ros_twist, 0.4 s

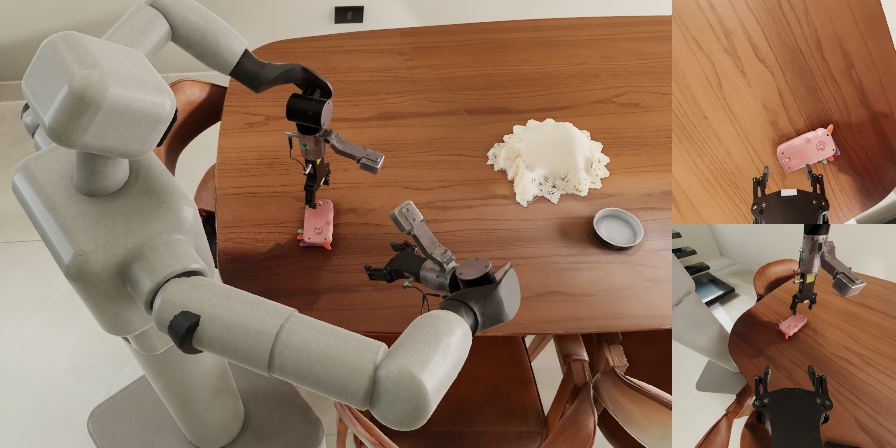R 393 -191 155, -7 82 -57, 100 8 1, 69. L 439 84 66, 4 -6 -100, -87 -49 0, 70. Camera -85 -644 1162, 37 46 -81, 78 -62 0

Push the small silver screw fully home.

right_twist: {linear: {x: 0.000, y: 0.000, z: 0.000}, angular: {x: 0.00, y: 0.00, z: 0.00}}
right_gripper: {position: 0.071}
left_twist: {linear: {x: 0.019, y: 0.009, z: 0.007}, angular: {x: -0.07, y: -0.06, z: -0.06}}
left_gripper: {position: 0.070}
